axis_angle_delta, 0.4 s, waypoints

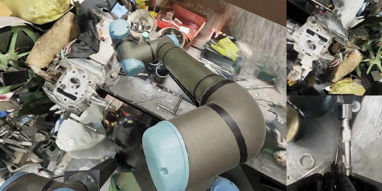R 580 64 25, 0 0 -100, -98 19 0, 0. L 372 336 426, 49 0 -87, -2 100 -1, 87. Camera 194 15 815, 28 -4 -96, -4 -100 3

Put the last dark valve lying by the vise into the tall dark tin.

right position: 1.2 -0.6 -0.1; rotation: -0.51 0.68 -0.52 0.2; gripper: 0.0
left gripper: 8.8
